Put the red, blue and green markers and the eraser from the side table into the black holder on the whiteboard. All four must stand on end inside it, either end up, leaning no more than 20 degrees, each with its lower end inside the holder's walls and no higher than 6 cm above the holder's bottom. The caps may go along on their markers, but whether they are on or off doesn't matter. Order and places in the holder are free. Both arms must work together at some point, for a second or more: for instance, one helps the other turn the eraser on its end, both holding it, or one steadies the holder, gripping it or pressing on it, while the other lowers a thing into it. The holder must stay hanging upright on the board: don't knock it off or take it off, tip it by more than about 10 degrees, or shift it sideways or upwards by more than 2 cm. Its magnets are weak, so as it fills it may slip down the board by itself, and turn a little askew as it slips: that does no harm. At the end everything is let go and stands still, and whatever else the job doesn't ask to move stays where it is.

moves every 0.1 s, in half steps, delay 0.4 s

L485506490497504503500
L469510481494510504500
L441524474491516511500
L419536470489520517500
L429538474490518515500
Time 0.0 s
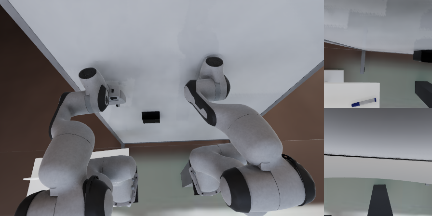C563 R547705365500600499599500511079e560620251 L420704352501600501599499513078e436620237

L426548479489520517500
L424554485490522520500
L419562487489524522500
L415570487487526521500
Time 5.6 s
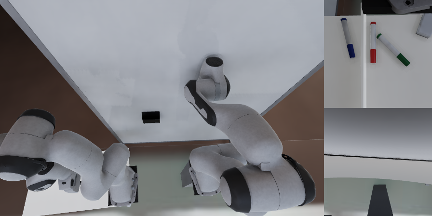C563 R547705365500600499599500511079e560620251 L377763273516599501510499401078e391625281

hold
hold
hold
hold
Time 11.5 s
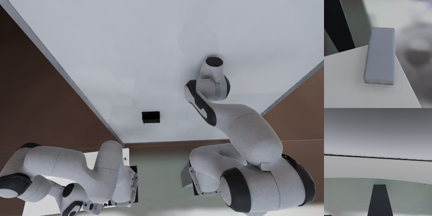C563 R547705365500600499599500511079e560620251 L405808243552585489480500402078e352677269

L504498500
L504498500
hold
hold
hold
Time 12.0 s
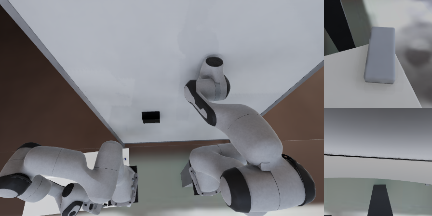C563 R547705365500600499599500511079e560620251 L406808243552585489480500402078e352676269

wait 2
L516510493500502496500
L532522491498500488500
L548536487496500483500
L562548484496500479500
L554548485495500481500
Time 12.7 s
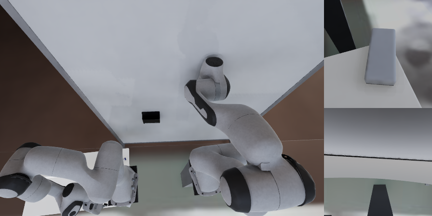C563 R547705365500600499599500511079e560620251 L406807243552585489479500402078e352677269

L549554485497500481500
L540556486497500486500
L530552489496498488500
L527550492497498490500
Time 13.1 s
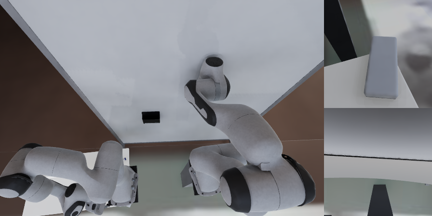C563 R547705365500600499599500511079e560620251 L412809242557581488479500402078e351681269

L523548492499498493500
L521544496499498493500
L515540495500496496500
L515538495
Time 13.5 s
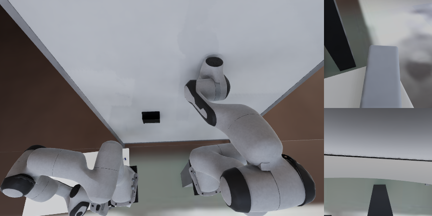C563 R547705365500600499599500511079e560620251 L417813241561578487479500402078e350688269

L515538495
L512536496
L510534497
L508532497
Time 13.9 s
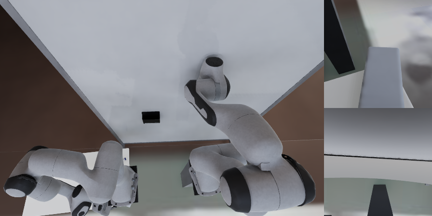C563 R547705365500600499599500511079e560620251 L419816240562577486478500403078e350692269

L507532499
L507532499
L507532499
L507532499
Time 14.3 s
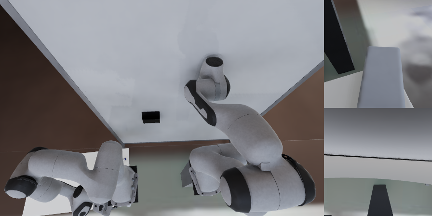C563 R547705365500600499599500511079e560620251 L420817240562577486478500402078e350693268

L507532499
L507532499
L507532499
L510528497
L509520499
